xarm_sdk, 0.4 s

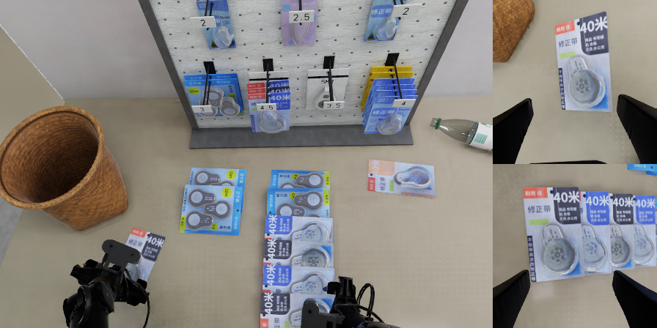R 105 -70 113, 30 30 -90, 95 -8 29, 89. L 160 394 102, 41 25 -88, -24 -90 -37, 88. Camera 4 -2 927, 48 13 -87, 8 -99 -11
right.set_servo_cartesian([105.4, -69.6, 113.4, 162.1, -18.4, 90.9])
right.set_gripper_position(756)
left.set_servo_cartesian([159.6, 393.7, 102.4, -157.3, -17.6, -22.4])
left.set_gripper_position(753)

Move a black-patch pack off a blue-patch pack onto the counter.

right.set_servo_cartesian([101.3, -63.8, 78.4, 164.1, -10.6, 91.7])
right.set_gripper_position(761)
left.set_servo_cartesian([164.8, 406.7, 70.4, -167.1, -10.2, -17.4])
left.set_gripper_position(758)
